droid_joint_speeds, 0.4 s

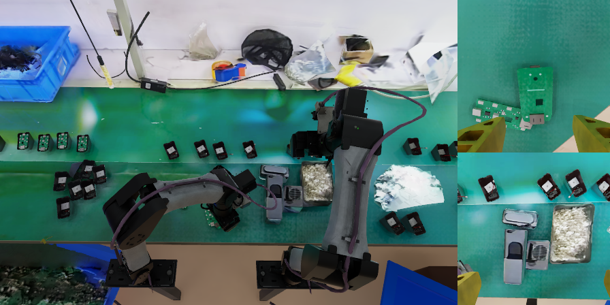R joints -12 76 97 -84 -7 -11, 270 -269 312, 46 2 -89, 2 -100 -2, 94. L joints -56 101 64 -54 1 -2, 167 -17 44, -1 1 -100, -81 -59 1, 52. Camera -139 -31 918, 54 0 -84, 1 -100 1

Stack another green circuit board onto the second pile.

[0.00, 0.00, 0.00, 0.00, 0.00, 0.00, 0.00, 0.01, 0.08, -0.09, 0.16, 0.00, 0.01, 0.45]
